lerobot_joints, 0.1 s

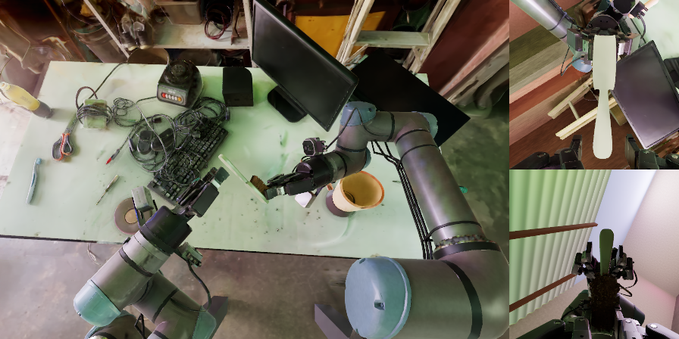R joints 92 -50 70 20 -35 25, 449 58 384, -46 81 36, 29 53 -80, 25. L joints 60 -108 139 -206 -95 -56, 468 160 451, 82 -57 -8, 26 49 -83, 48. Camera 321 58 948, 31 5 -95, 6 -100 -3
{"right_j1.pos": 91.6, "right_j2.pos": -50.3, "right_j3.pos": 70.4, "right_j4.pos": 20.3, "right_j5.pos": -34.7, "right_j6.pos": 24.9, "right_grip.pos": 29, "left_j1.pos": 59.9, "left_j2.pos": -107.7, "left_j3.pos": 139.1, "left_j4.pos": -206.4, "left_j5.pos": -94.7, "left_j6.pos": -56.0, "left_grip.pos": 55}

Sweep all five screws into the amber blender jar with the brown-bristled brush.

{"right_j1.pos": 91.6, "right_j2.pos": -50.3, "right_j3.pos": 70.3, "right_j4.pos": 20.3, "right_j5.pos": -34.7, "right_j6.pos": 24.9, "right_grip.pos": 1, "left_j1.pos": 59.7, "left_j2.pos": -104.0, "left_j3.pos": 137.0, "left_j4.pos": -208.4, "left_j5.pos": -94.0, "left_j6.pos": -55.7, "left_grip.pos": 52}
